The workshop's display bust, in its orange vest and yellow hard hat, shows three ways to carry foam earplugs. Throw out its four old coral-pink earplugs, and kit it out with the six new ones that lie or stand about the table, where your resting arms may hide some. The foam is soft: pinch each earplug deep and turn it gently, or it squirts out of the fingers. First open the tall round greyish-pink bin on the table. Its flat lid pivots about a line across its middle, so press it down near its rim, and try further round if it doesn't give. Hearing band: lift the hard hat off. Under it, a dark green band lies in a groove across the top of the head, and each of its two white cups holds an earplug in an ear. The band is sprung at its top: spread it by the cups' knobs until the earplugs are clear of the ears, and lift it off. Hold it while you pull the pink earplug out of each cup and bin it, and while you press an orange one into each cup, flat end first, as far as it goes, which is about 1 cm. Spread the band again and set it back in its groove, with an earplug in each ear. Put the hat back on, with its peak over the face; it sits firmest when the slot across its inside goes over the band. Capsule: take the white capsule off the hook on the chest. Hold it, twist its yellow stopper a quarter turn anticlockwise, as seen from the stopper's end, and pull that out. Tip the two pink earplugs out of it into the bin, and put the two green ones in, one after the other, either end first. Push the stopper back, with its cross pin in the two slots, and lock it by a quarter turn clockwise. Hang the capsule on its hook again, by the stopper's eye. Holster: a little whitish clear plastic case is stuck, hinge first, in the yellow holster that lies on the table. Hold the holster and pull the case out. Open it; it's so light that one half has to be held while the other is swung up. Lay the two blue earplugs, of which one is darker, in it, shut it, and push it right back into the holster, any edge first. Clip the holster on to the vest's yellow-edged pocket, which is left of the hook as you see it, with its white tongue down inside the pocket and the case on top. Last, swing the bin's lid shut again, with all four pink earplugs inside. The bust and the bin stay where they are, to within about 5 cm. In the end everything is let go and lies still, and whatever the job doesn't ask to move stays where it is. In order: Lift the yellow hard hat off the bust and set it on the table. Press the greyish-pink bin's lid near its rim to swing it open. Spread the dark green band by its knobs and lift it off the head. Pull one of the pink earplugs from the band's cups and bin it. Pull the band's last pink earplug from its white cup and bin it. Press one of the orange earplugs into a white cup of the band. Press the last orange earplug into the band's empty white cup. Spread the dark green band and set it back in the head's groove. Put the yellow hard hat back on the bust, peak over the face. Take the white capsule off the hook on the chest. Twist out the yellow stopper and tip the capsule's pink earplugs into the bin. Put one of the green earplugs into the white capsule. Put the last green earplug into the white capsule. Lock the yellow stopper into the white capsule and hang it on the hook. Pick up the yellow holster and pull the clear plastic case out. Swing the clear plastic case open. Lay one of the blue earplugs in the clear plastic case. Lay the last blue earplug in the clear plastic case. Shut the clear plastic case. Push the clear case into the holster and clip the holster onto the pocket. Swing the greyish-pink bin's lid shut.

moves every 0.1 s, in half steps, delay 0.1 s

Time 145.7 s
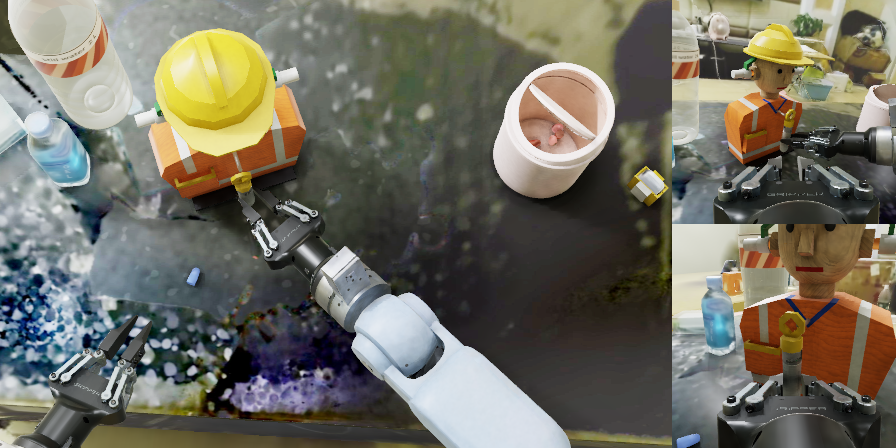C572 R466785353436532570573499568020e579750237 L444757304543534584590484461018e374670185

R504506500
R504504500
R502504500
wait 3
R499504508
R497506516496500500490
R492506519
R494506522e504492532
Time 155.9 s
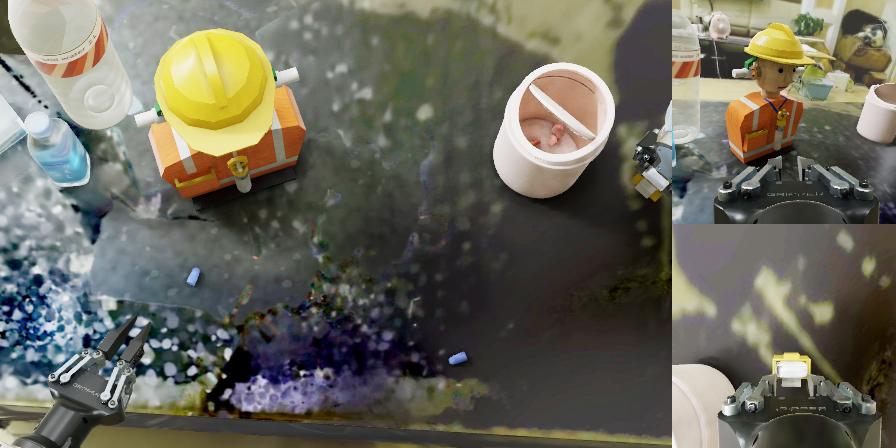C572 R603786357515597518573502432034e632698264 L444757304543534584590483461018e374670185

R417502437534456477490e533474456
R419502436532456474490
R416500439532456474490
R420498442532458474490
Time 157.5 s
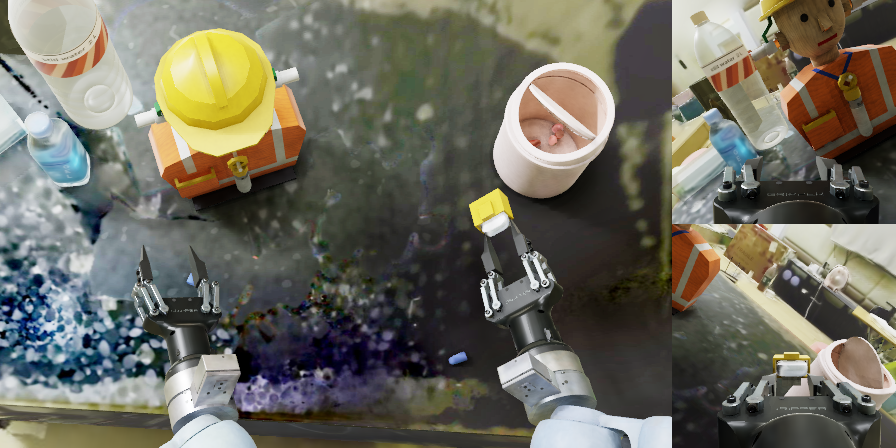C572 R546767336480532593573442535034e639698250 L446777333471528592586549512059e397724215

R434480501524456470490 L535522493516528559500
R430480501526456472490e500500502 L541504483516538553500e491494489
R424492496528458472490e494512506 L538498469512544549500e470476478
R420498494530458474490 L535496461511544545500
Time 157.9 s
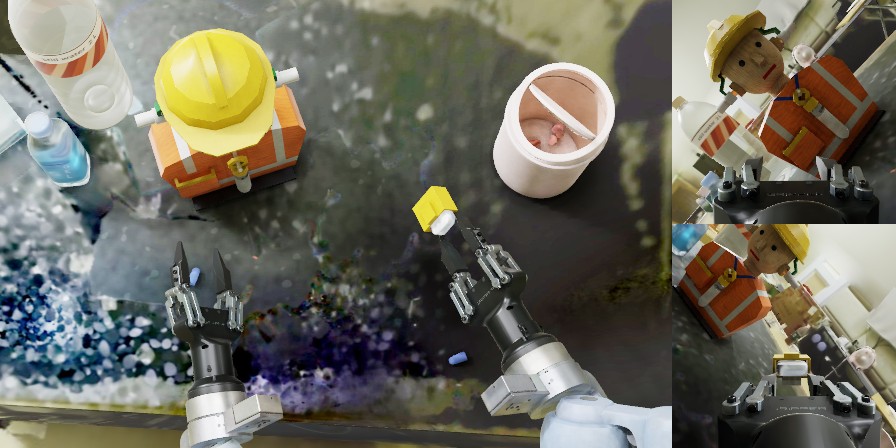C572 R530762335455521587544421542034e638696252 L455778332487505599562578504059e400726218

R409510487530456474490 L537490459511548545500
R407514487532458476490 L541484463511550545500
R399526480532456480490 L539484463511548543500
R395534478533456482490e458548531 L541482465511546541500
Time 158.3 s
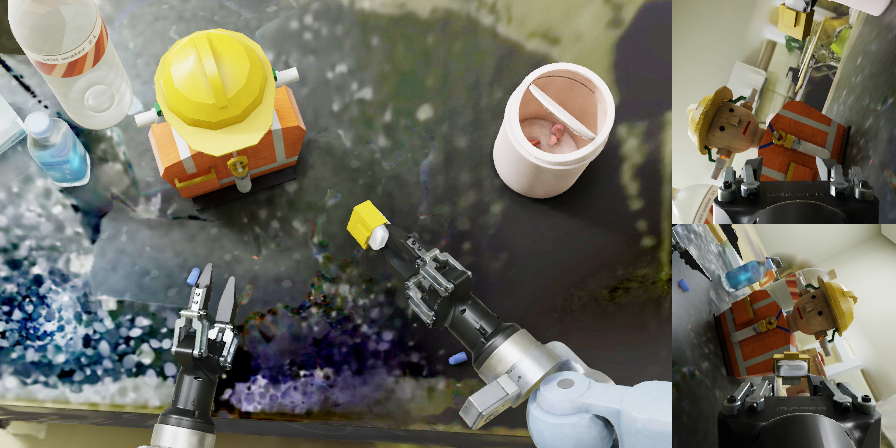C572 R506764330428511568513405530034e632702259 L465775322527497596528596495059e390714217

R395538480534456480490e452552530 L532486472510538533500e470454496
R397538480531458482490 L524486478508530527500e478464494
R417530488527466486490 L511492489503516514500
R433526491523472488490 L502496500
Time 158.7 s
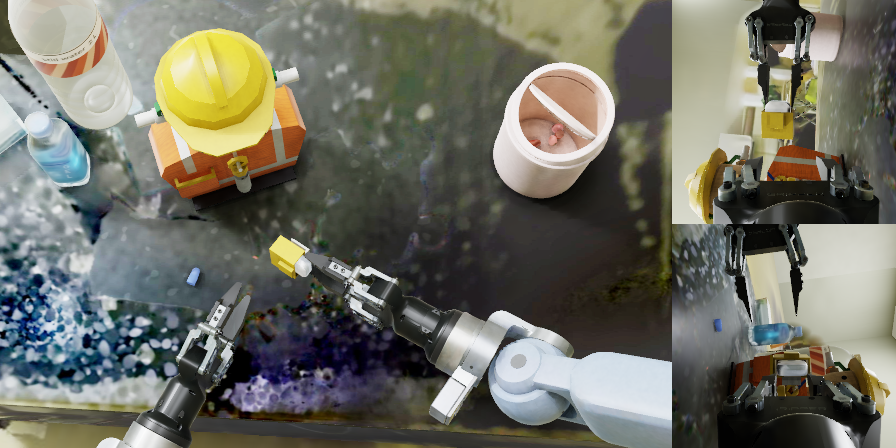C572 R484770324411508545495400508034e623710266 L470772318548500588507600496059e385707217

R466516497513486493490 L504500500
R492504505
R502504502
hold
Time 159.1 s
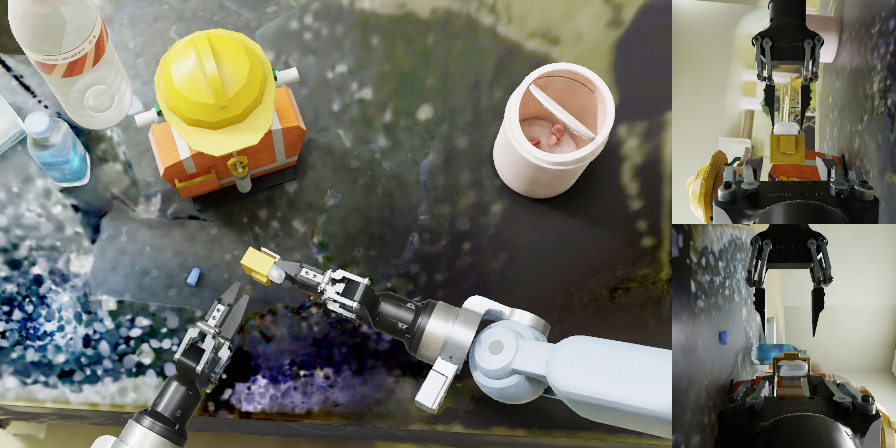C572 R480772323409508540492400503034e619712269 L470772318548500588508600496059e385706217

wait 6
L509500515
L516500527
L514496531
L502498520
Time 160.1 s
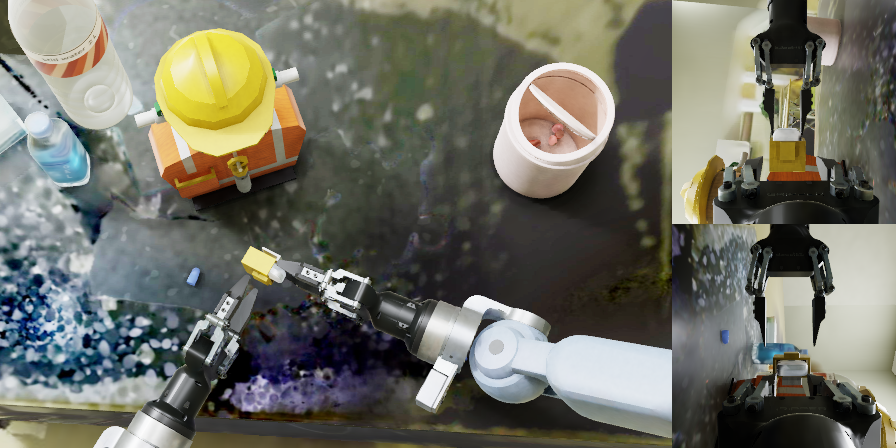C572 R480772324409508540492400503034e619712269 L474772321549500587508600495059e386707219

L501500516
L503500516
L505498516
L503498516
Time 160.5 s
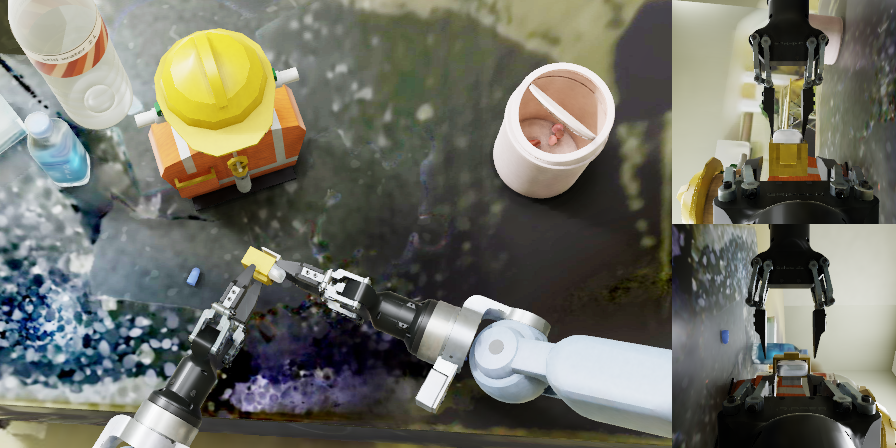C572 R480772324409508540492400503034e619712269 L475772324549500587508600495059e387708221

L501500514
L501498514500496500500
L501500514
L503498510
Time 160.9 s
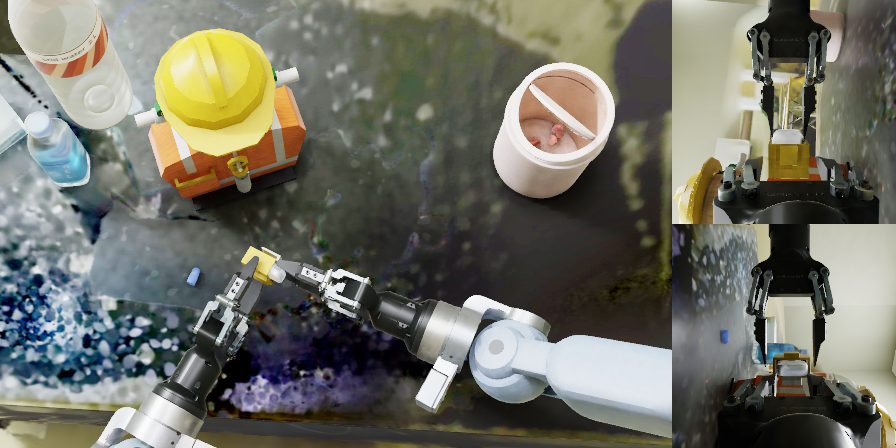C572 R480772324409508540492400503034e619712269 L476772326548500588508600495059e388709222

L500500506500500500460
L496500504502498500460
L496500504502498500460
L496500502500500500460
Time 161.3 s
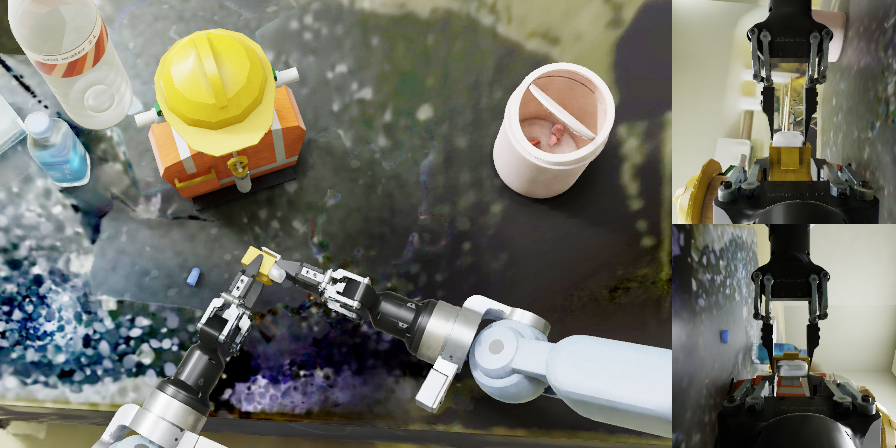C572 R480772324409508540492400503034e619712269 L477772327548500588508600496043e388709223

L496500502500500500460
L496500502500498500460
hold
hold
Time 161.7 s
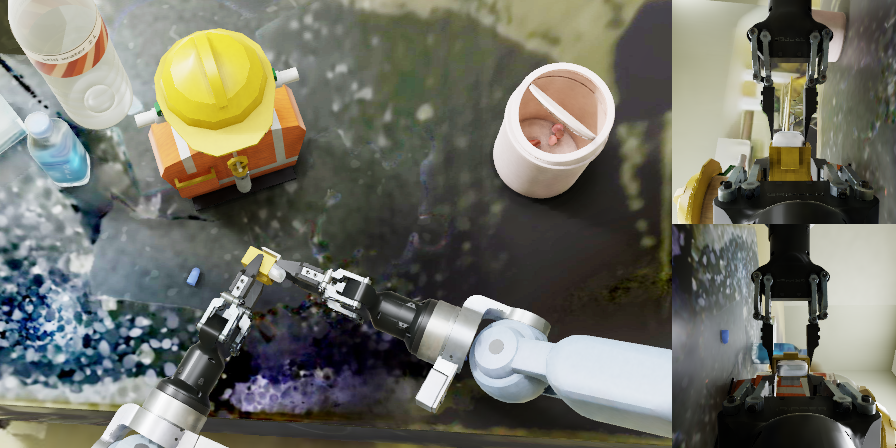C572 R480772324409508540492400503034e619712269 L477772327548500588508600496043e388709223

hold
hold
R500500500500500500514
R500500500500500500506
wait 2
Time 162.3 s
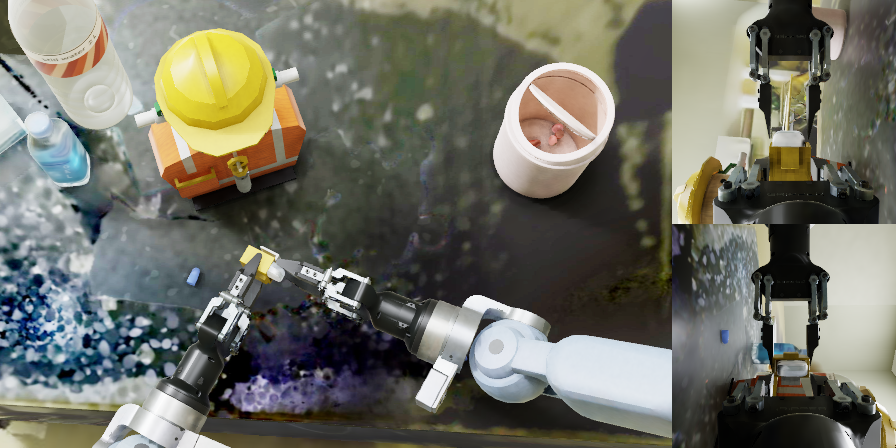C572 R480772324409508540492400503041e619712269 L476772327547500588508600496043e388709223

hold
hold
R498500498
R498500496
R498500496
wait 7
R500500502
R500500502500500500460
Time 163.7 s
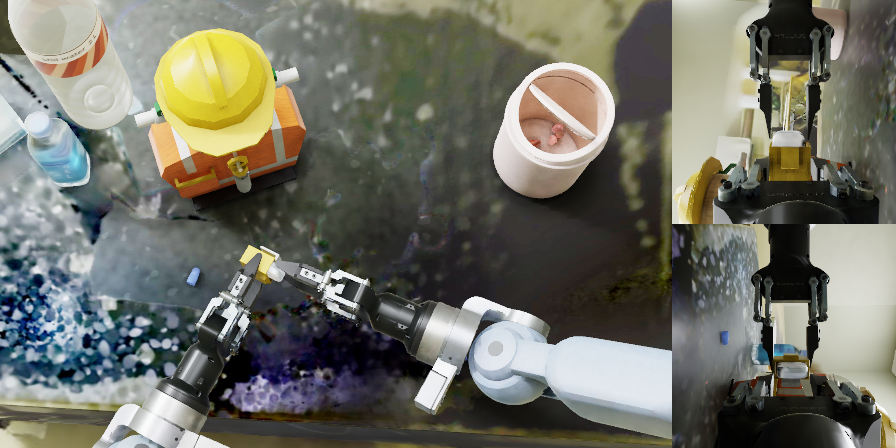C572 R480772323409508540492400503040e619712269 L476772327547500588508600496043e388709223

R500500502500500500460
R500500502500500500466
R500500502500500500466
R500500502500500500466
R510498495
R521498490
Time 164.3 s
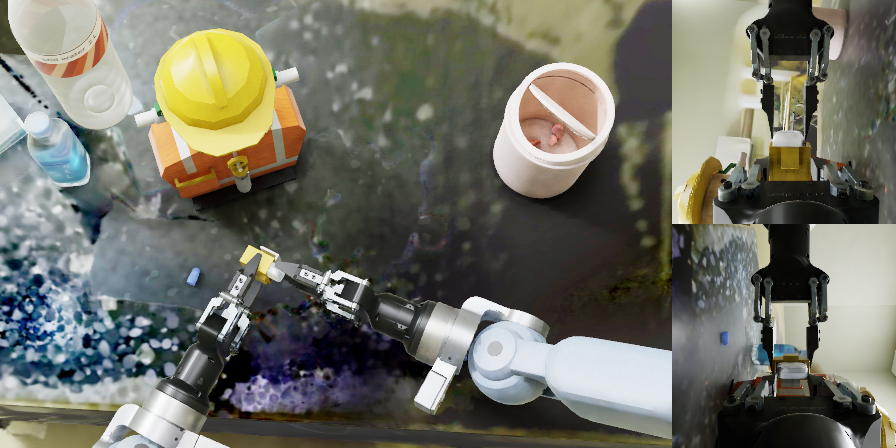C572 R480772323409508540492400503034e619712269 L476772327547500588508600496043e388709223

R525498488
R521498490
R517498491
R510498495
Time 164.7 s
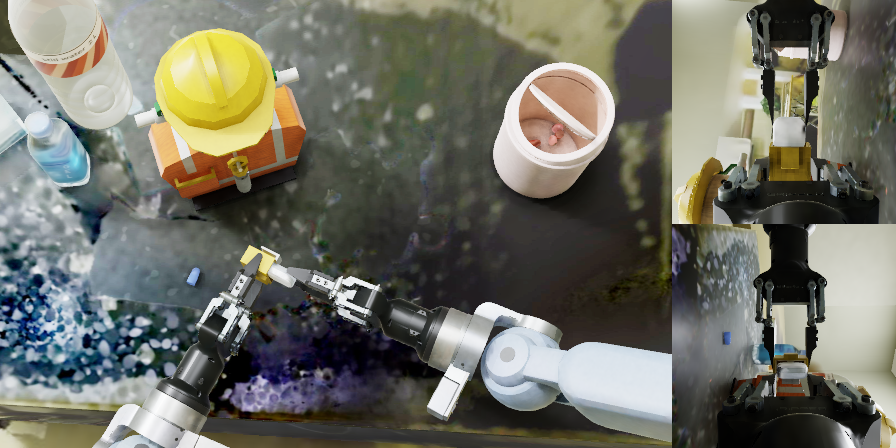C572 R484772321409508540492400503034e622710268 L476772327547500588508600496043e388709223

R508500495
R511498493
R513500491
R511498491
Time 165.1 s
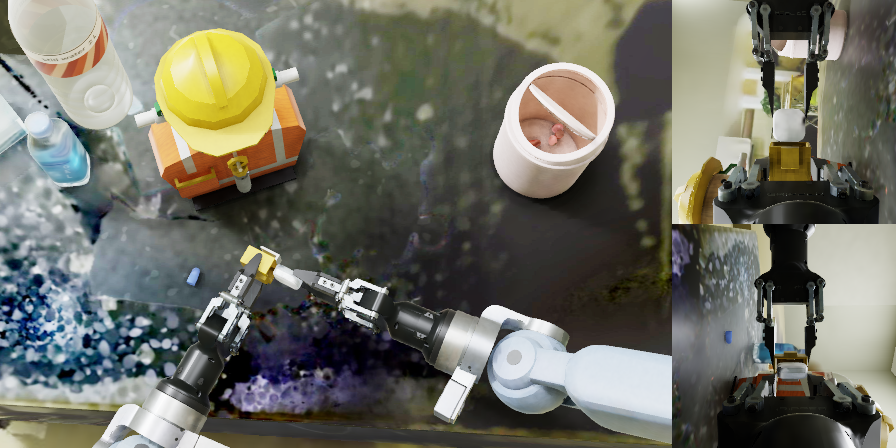C572 R486772320409508540492400502034e623709267 L476772327547500588508600496043e388709223

R511498491
R506498494
hold
hold
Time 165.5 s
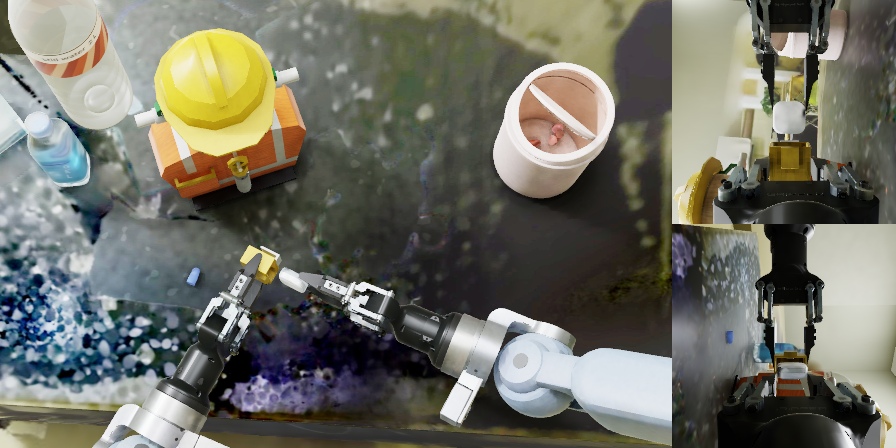C572 R487771320409508540492400503034e624709266 L476772327547500588508600496043e387708223

hold
L482506503493504508490
L463512507487506515490
L458510501476512526490
L469514486465518535490
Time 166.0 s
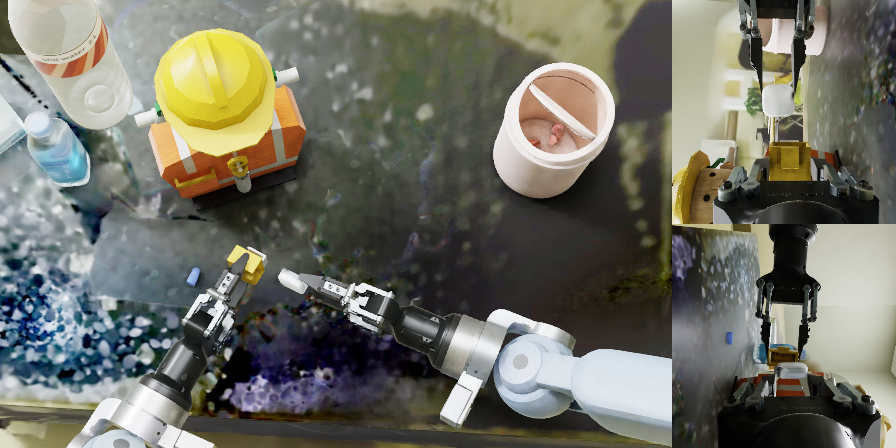C572 R487771319409508540492400503034e624708266 L470777327550517585495598483043e383701221

R502502500486504497490 L469506482465518537490
R502504498472508496490 L473504482465518537490
R498496496462512497490 L473506482465520537490
R498496494456514497490 L471506484465520537490e490460495
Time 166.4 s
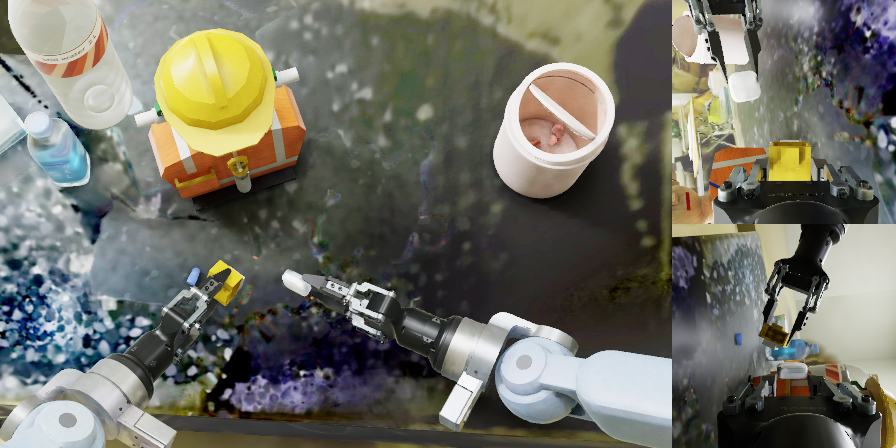C572 R488774319411517542490402518034e626707265 L463782322550551570468586460043e378687218

R499494492454514498490 L471508486465518539490e497474510
R498494494452514498490 L471506490467518540490
R498494496450514496490 L475506490465520537490
R498492496450514496490e507498492 L471510490465520537490
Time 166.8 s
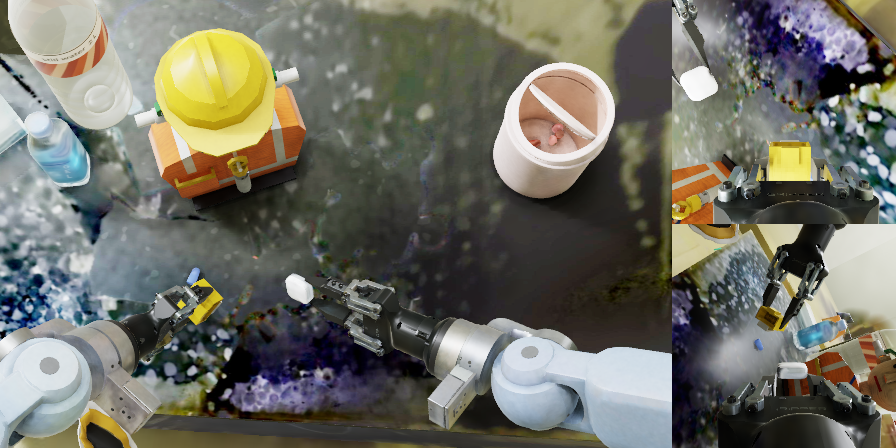C572 R489776317418539542491419558034e629704264 L455788316536585540436553444043e378680225

R498492496452514496490e503502492 L467514491465518539490
R500498496452516496490 L465518489463518541490
R500498496452516496490 L469518492467518538490e542508583
R498494498454514497490 L468520494471514534490e544514576
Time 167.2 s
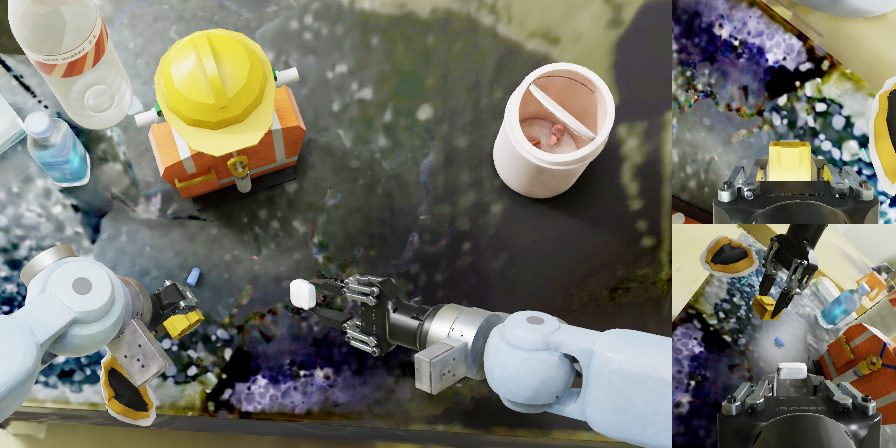C572 R490777315423555534496443582034e629703264 L448792312515598514420520444043e383679239

R496494500462512497490 L482530495478508520490
R496494502470510498490 L490534499487506513490
R498496504484504499490 L490536499493502508490
R499496510 L500538498
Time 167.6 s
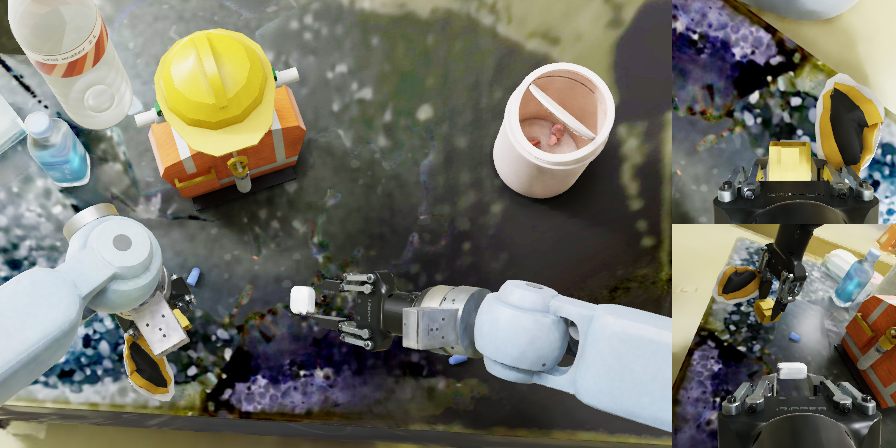C572 R490776314427564524502467594034e628703266 L444797311500600500415500447043e390681249

R500500506e498508496 L500524498
L500510498
L502502500500502500516
L502502500500502500516
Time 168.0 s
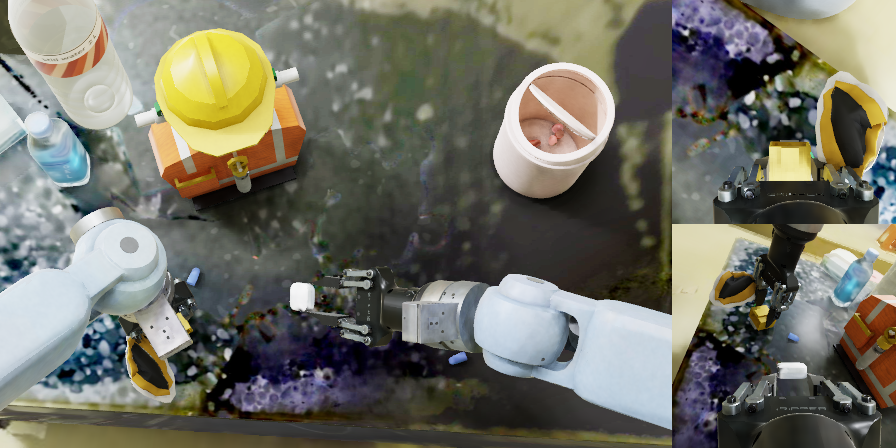C572 R490776314427564524502467595034e627704266 L443801311500600499415499447043e391683250

L502502500500502500514
L502502500500502500505
hold
hold
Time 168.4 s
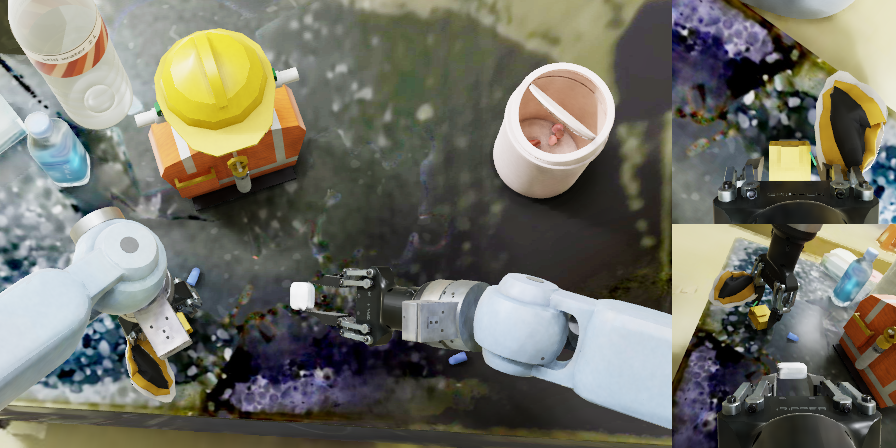C572 R490776315427564524502467595034e627704266 L444801311500600499415499448058e391682250

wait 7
L500482500
L500464500
L500452504
L502452504
L522458504503486492488
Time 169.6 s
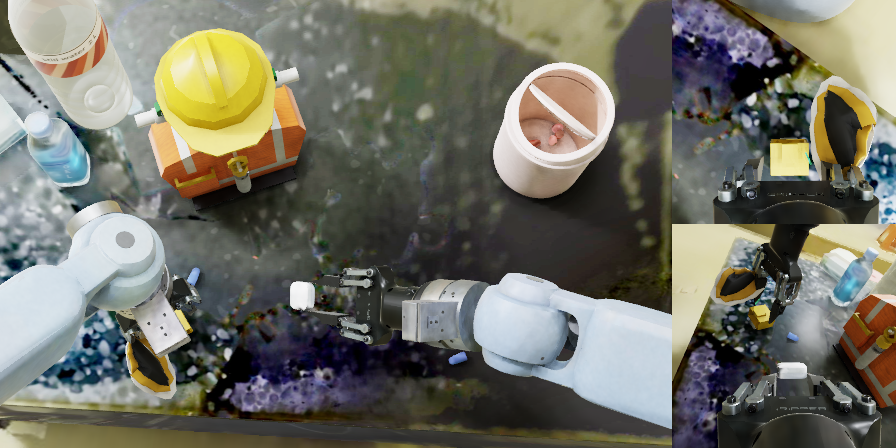C572 R490776315427564524502467595034e627704266 L444795310500600499415499448058e390681250

L542464505505472486488
L564458507506460478492
L584452504506450472500e486524469
L590448505508446471500e485532465
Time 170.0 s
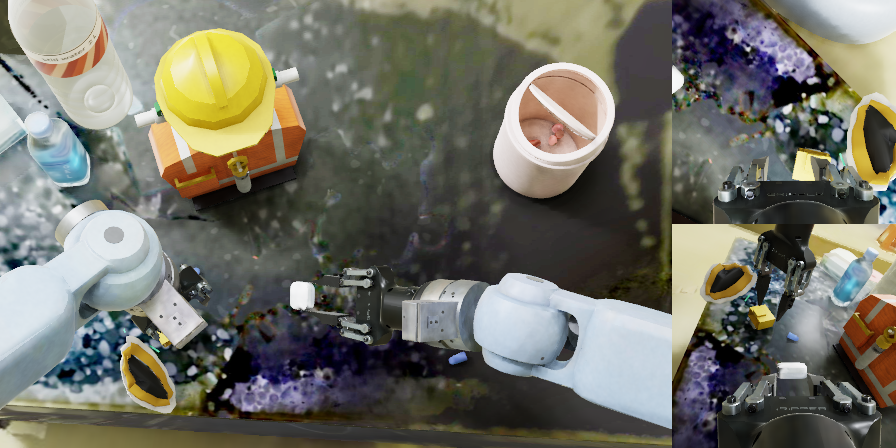C572 R490776315427564524502467595034e627704266 L454787312511599503430510429047e388680246

L598446501508444469500
L596446501508444469500
L596446501506446468500
L582458498504454474500
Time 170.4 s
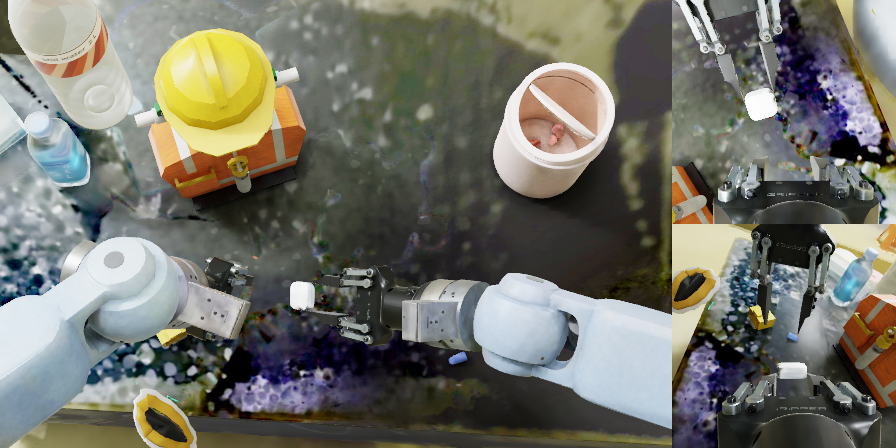C572 R490776315427564524502467595034e627704266 L475775314530593520477528407047e386688240

L572466501506462478500
L554500504503480486500e516548497
L538528505500494494500e521544508
L516524505
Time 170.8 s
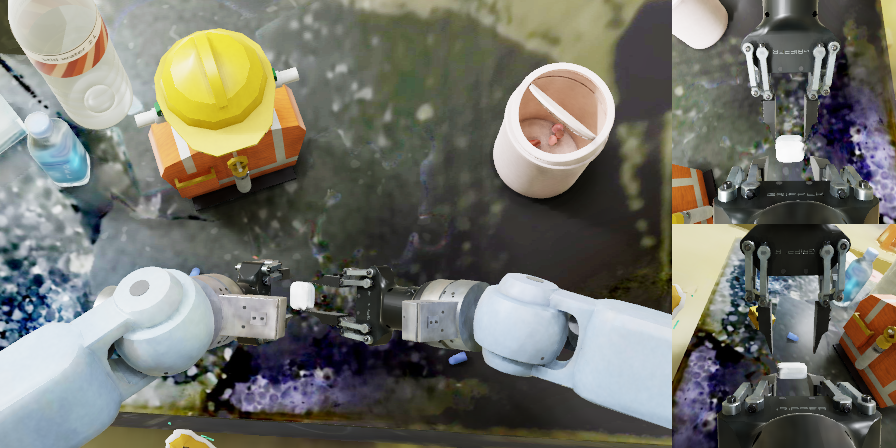C572 R490776315427564524502467595034e627704266 L486773315535589528496532405047e387694239

L502506502
L496498504
L498498504
hold
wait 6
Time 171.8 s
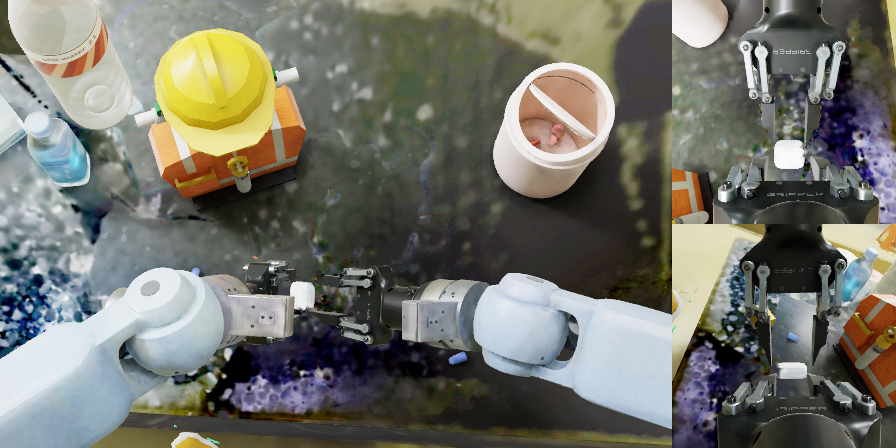C572 R490776315427564524502467595034e627704266 L487775315535589529497532405047e389697240

L500504502
L502510502498500502500
L502510502
L502506500
L500502500
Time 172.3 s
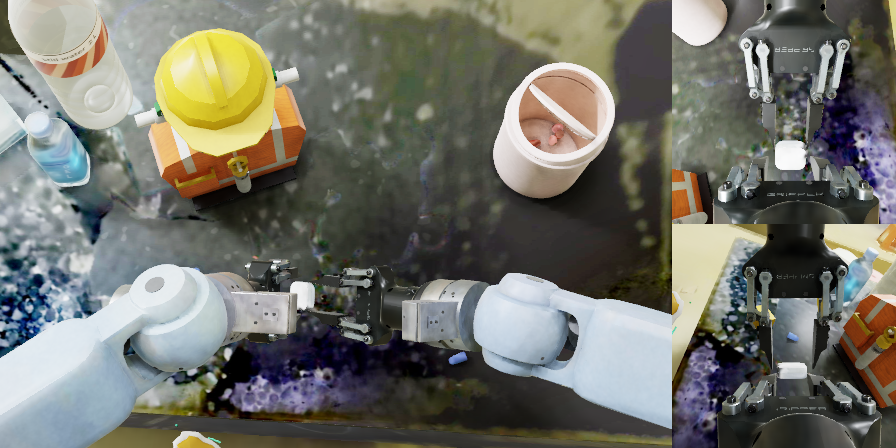C572 R490776315427564524502467595034e627704266 L487777316535590528497531405047e390697241

L500502498500502502482
L500502496500502502482
L500502498500500500488
L500500500500500500495
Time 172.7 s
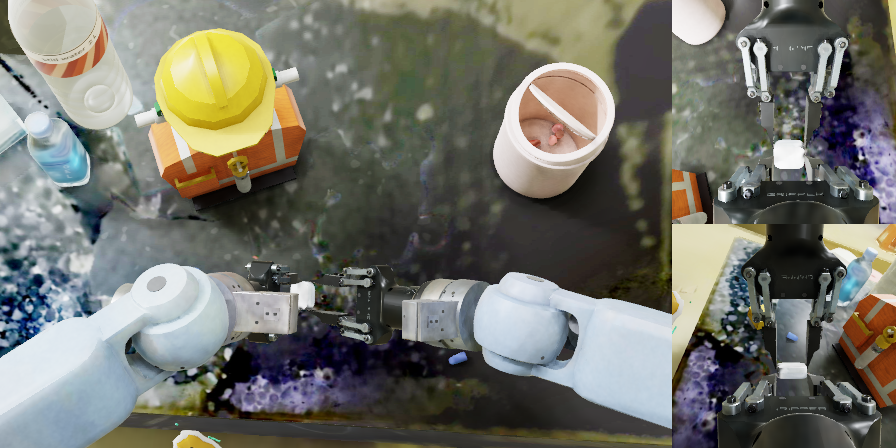C572 R490776315427564524502467595034e627704266 L487777316534590528496531405034e390697241

L500500500500500500495
L500500498500500500495
L500500498500500500505
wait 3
R500500498500500500514
R500500498500500500505
hold
hold
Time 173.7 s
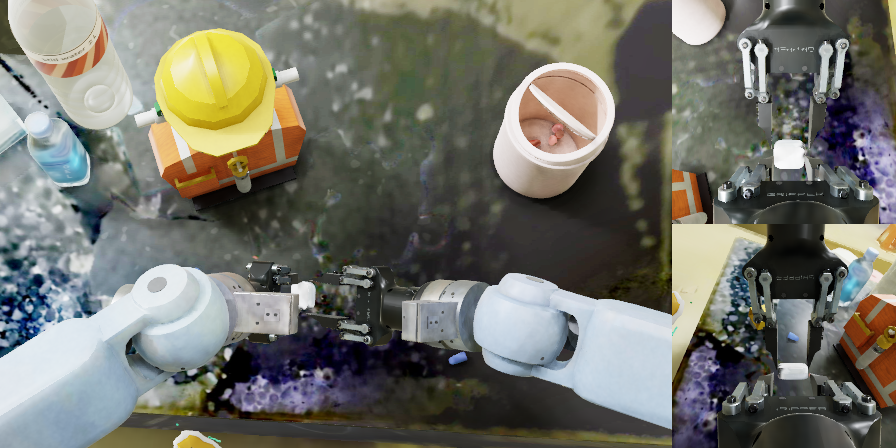C572 R490776315427564524502468595040e627704266 L487777316534590528496531405034e390697241

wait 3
R502502502
R502504504498500502500
R502504504
R502504504
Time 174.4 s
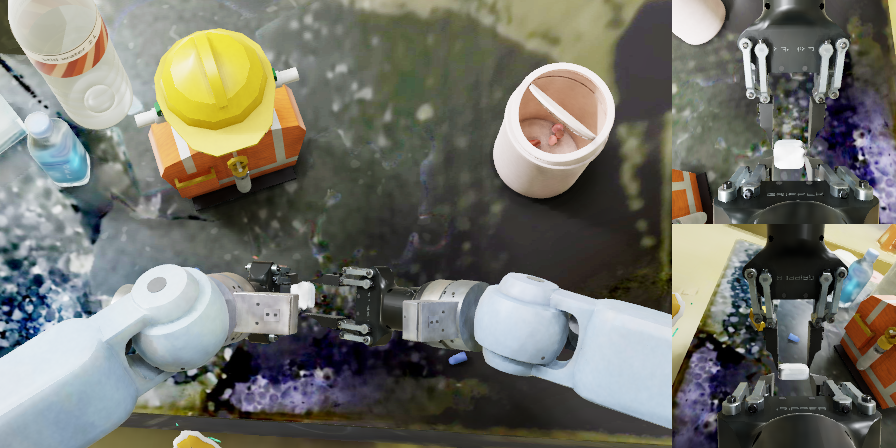C572 R490777315427564523502468595039e627704266 L487777316534590528496531405034e390697241

hold
hold
R500500502500502502461
R500500502500502502461
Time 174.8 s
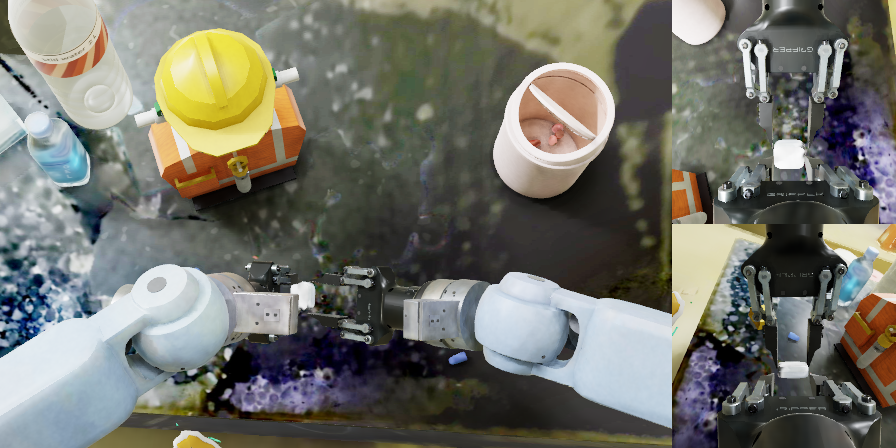C572 R490777315427564524503468595034e627704266 L487777316534590528496531405034e390697241

R500500500500500500466
R500500502500500500466
R500500502500500500466
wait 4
R500500500500498506490 L498498502499504490500
R500500500499498512490 L496496500498508480500
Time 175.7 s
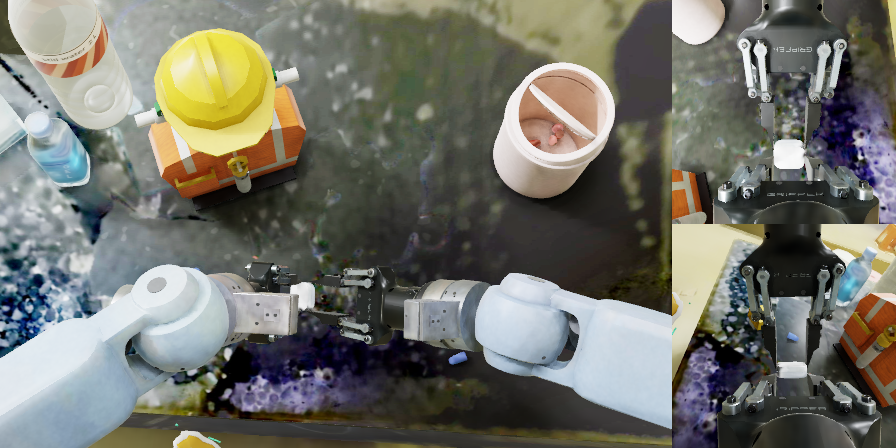C572 R490777315425562523503468595034e628705265 L487777316537589527496531405034e389697239

R500500498497498516490 L494496498494508477500
R500502498495498516490 L494496498494508477500
R502500500495498514490 L494496500494508475500
R502502498495498514490 L494498500494508475500
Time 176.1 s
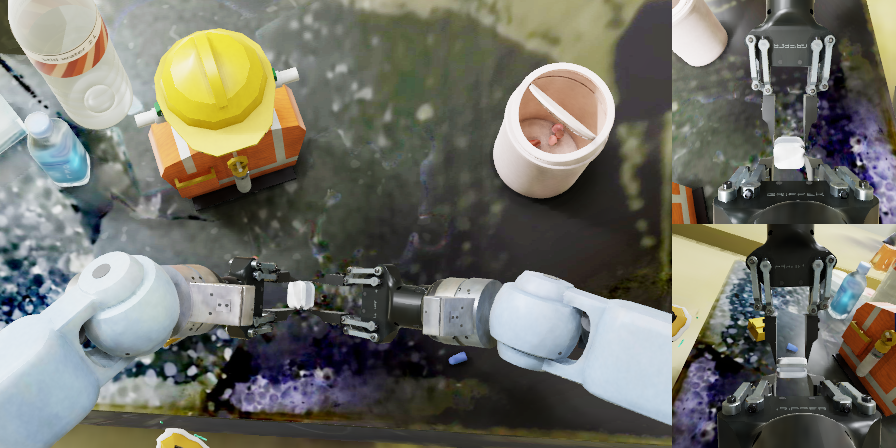C572 R489776315418554520505471596034e629705263 L486775316554582521494528404034e386697234

R502502500495498516490 L494498500492508477500
R500502498495496516490 L494498500492506477500
R500502500495496514490 L494498500492504475500
R500504498495496514490 L492500499492504475500
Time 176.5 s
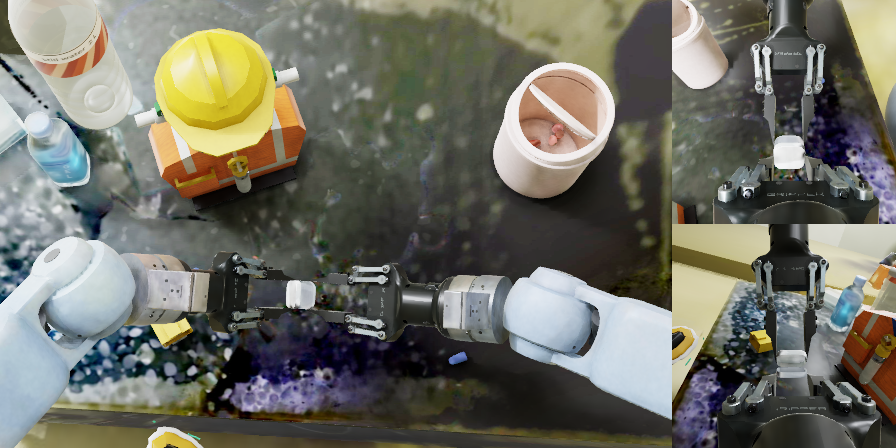C572 R489776315412545516505475597034e629706262 L485774315568572513494524403034e386698232

R500502500495496514490 L494500500492504477500
R500504500493498514490 L494500502490504477500
R502504500493498515490 L494500502490504475500
R502504500493496514490 L494502502490502475500
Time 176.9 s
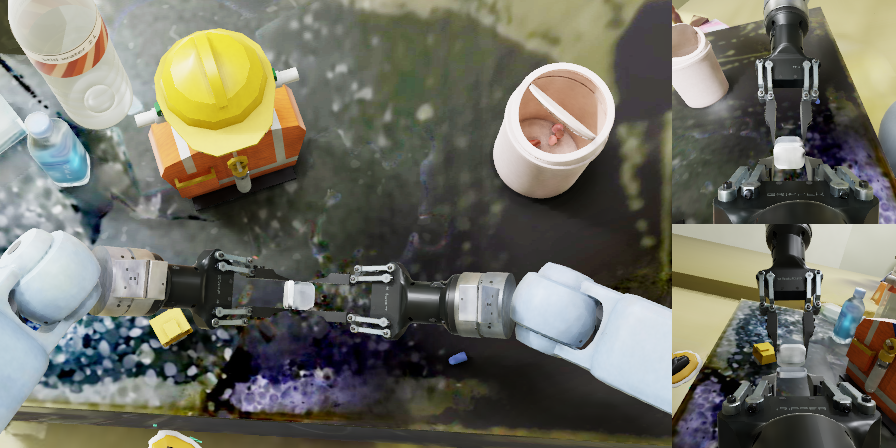C572 R489775315407535512505480598034e627708261 L484773315581559506494519402034e387702231

R502504500493496514490 L496502502490500475500e518534499
R500504502493496514490e486524493 L494502502490500475500e520536502
R502506500491494513490e484526495 L494504502490498475500
R502502502491496513490 L496502502490498475500
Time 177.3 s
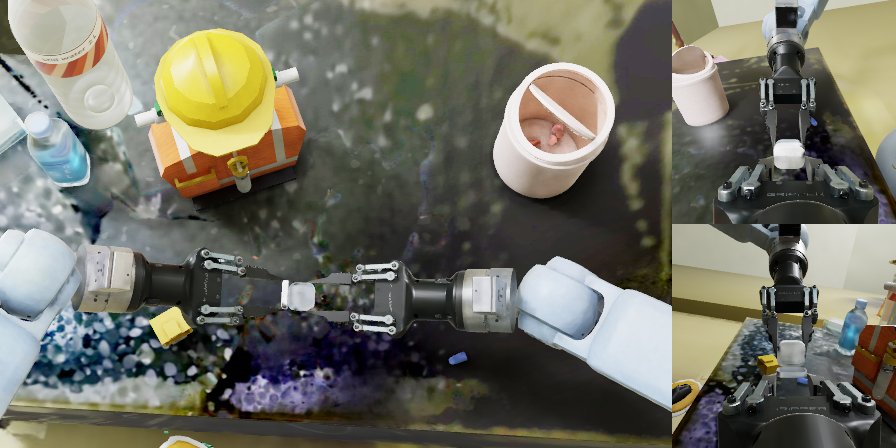C572 R489775314404526506503486599034e625712261 L484772315590543502496513401034e390707232

R502504502493496514490 L496502502490498475500
R500504500493494514490 L494504502490498475500
R502504500491494511490 L496504502490496473500
R502504500491494511490 L496504502490494473500
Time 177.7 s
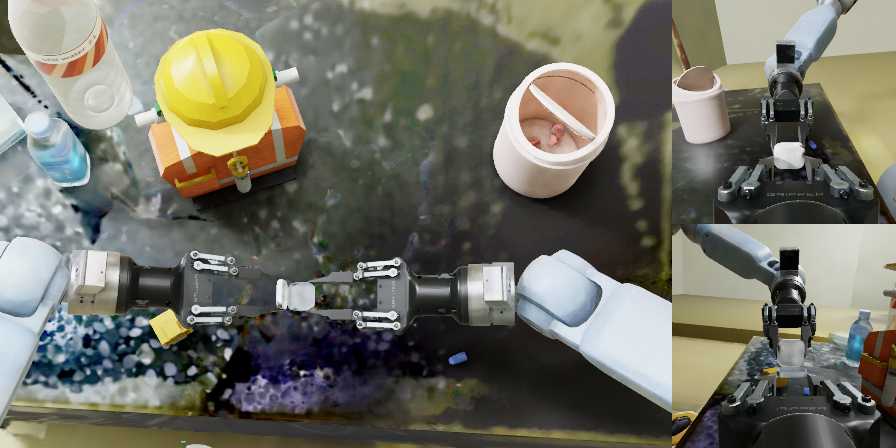C572 R489775314401516501500492600034e621716262 L483771314597525500499507400034e395713233

R500504502491494513490 L494504502490494475500
R500504502491494513490 L494504502490492475500
R502504502491494511490e472532494 L496506502492492473500
R502504502491494511490e469534492 L496506500492492473500
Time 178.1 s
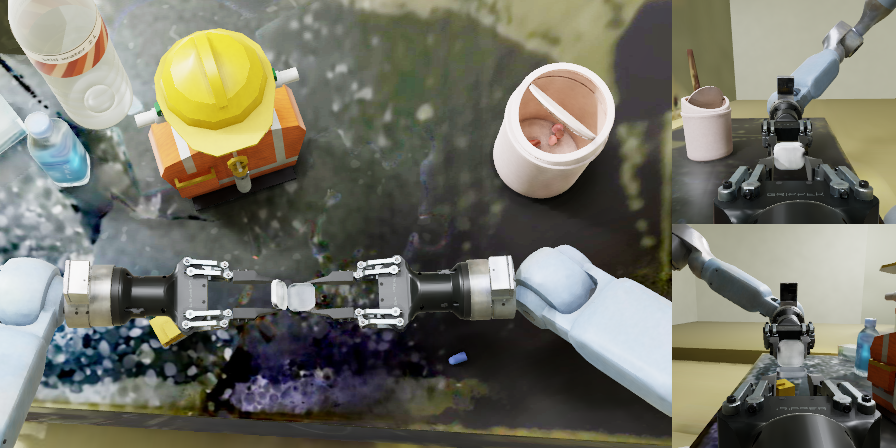C572 R489774314400507496495498600034e617720263 L483771314600508503503502400034e399719234

R502506500493498508490 L498508500493494485500
R502506500 L498508502
hold
hold
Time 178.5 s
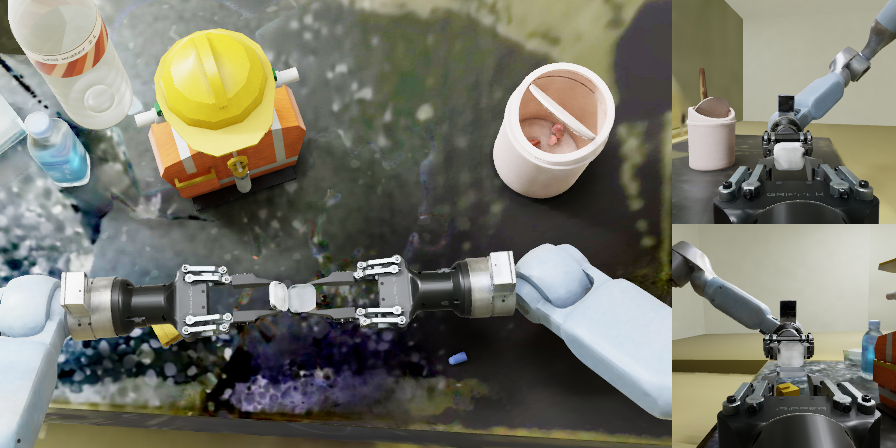C572 R489775314400503493493501600034e614724262 L483771314600498506506498400034e403723234

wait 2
L498502502500500500514
L498502500500500500512
L500500500500500500509
hold
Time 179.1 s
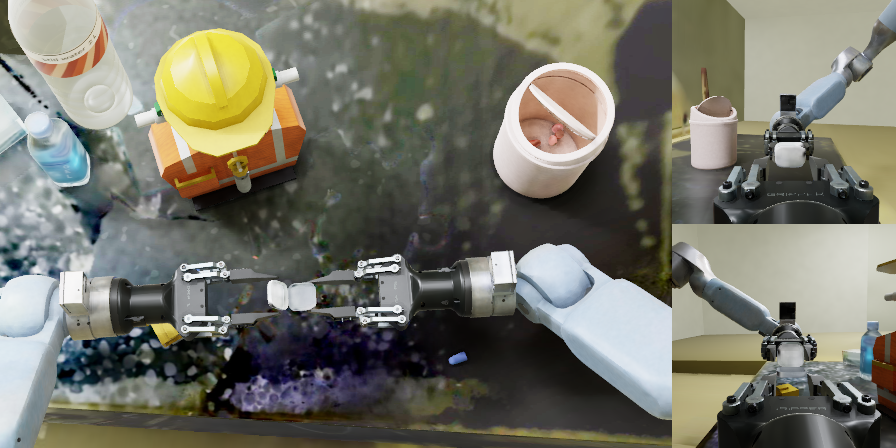C572 R489775314400502494494501600034e614724262 L482772315600499506506498400045e403723234

hold
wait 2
L476498496
L452500494
R494508502500510496490 L450512504495488508480
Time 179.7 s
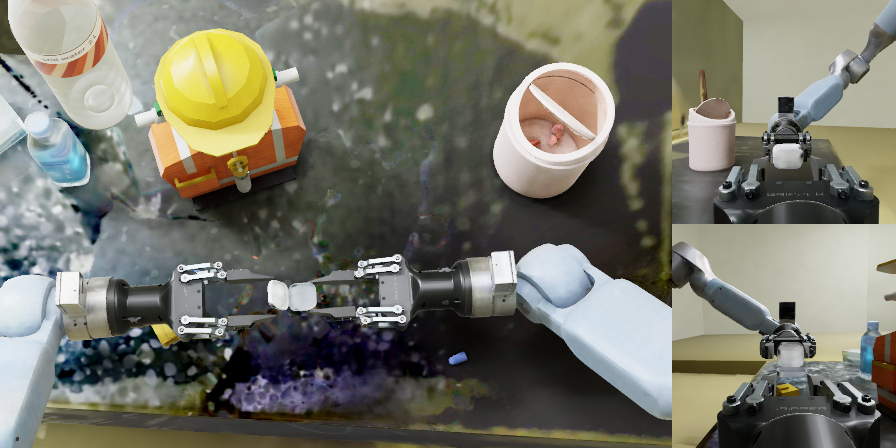C572 R489775314400502494494501600034e615724260 L478770314600496507507498400046e401721232

R488516501500522494490 L465526505487480517480
R483520493500530494490e522514444 L472528502480470521486
R477522490500536494490e519522433 L472532500476464522500
R479516490498532496490 L466534497474462524500
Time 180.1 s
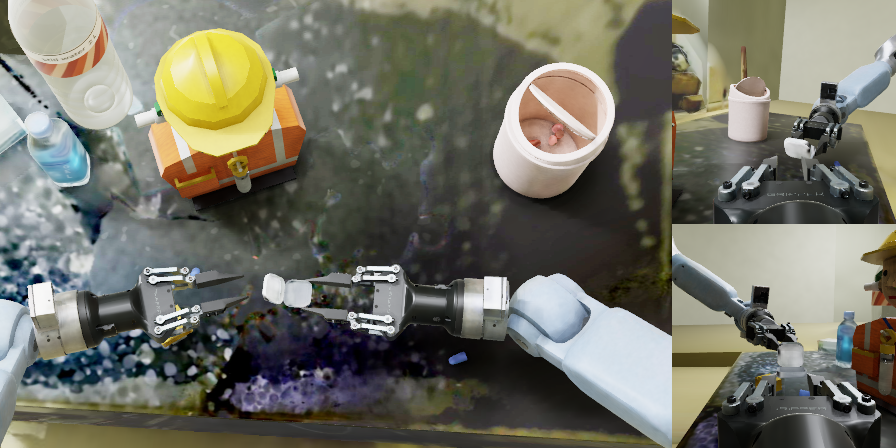C572 R487780316402508517517499599034e617725254 L468777319594515530532488406027e391713223

R483512489498526496490 L470532500474460524500
R490504497500514498490 L470530500474458524500e465462427
R494498494 L472532498474458524500e475468436
L472528504474458524500
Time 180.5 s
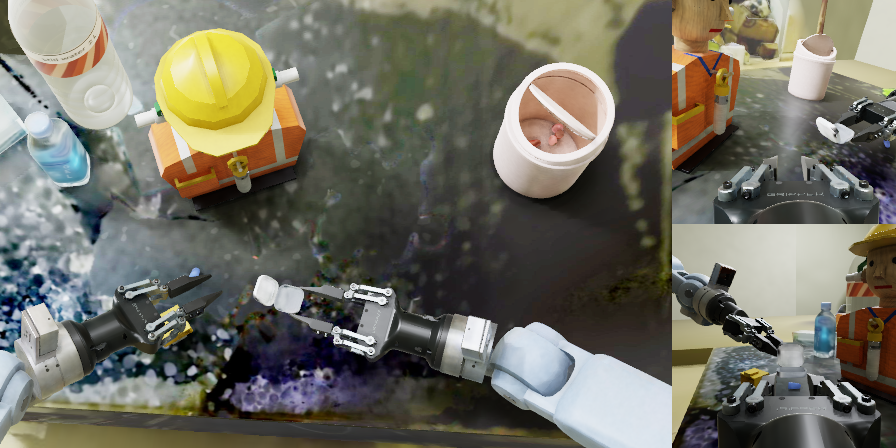C572 R485782315404510528528500596034e619727248 L459786322574540554565481426027e383704210

L471528506474458524500
L473526506476458524500
L476526504476460522500
Re497506490 L482518503483470517500
